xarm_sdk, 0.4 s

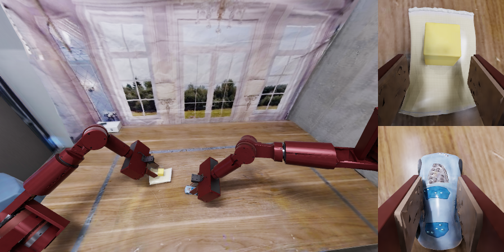R 545 -34 27, 6 51 -86, 99 -10 0, 22. L 611 144 52, 5 -58 -81, -100 -8 0, 41. Base. Camera 266 -2 569, 80 -1 -60, 1 -100 3
right.set_servo_cartesian([545.2, -34.0, 26.8, 179.8, -30.8, 84.1])
right.set_gripper_position(253)
left.set_servo_cartesian([611.2, 143.8, 52.2, -179.8, -35.5, -85.8])
left.set_gripper_position(469)
base.move(0.0, 0.0, 0.0)

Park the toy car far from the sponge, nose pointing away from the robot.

right.set_servo_cartesian([547.6, -39.3, 42.8, 179.9, -30.4, 83.5])
right.set_gripper_position(130)
left.set_servo_cartesian([608.7, 154.2, 71.0, -180.3, -35.3, -85.6])
left.set_gripper_position(466)
